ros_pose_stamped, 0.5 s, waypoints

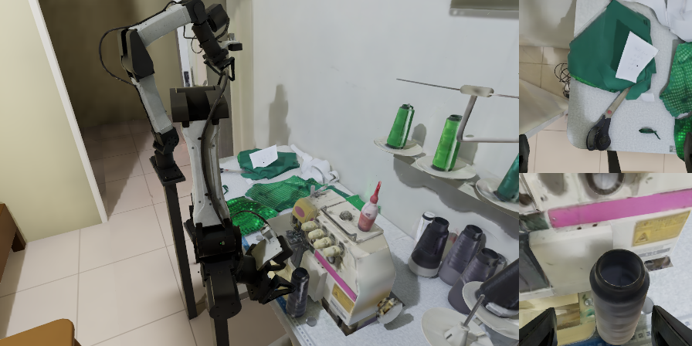R 100 -421 114, 85 -18 -49, -22 -97 -3, 62. L 278 269 396, 45 -1 -89, 2 -100 2, 98. Camera -180 -806 659, 42 75 -51, 87 -49 0
right_pose: {position: {x: 0.0998, y: -0.4211, z: 0.1137}, orientation: {x: 0.858, y: -0.105, z: 0.502, w: 0.043}}
right_gripper: {position: 0.0623}
left_pose: {position: {x: 0.2778, y: 0.2689, z: 0.3964}, orientation: {x: 0.973, y: 0.011, z: 0.230, w: 0.009}}
left_gripper: {position: 0.0982}

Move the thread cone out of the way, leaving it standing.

right_pose: {position: {x: 0.1288, y: -0.4389, z: 0.0991}, orientation: {x: 0.855, y: -0.102, z: 0.504, w: 0.064}}
right_gripper: {position: 0.0634}
left_pose: {position: {x: 0.2777, y: 0.2688, z: 0.3964}, orientation: {x: 0.973, y: 0.011, z: 0.230, w: 0.009}}
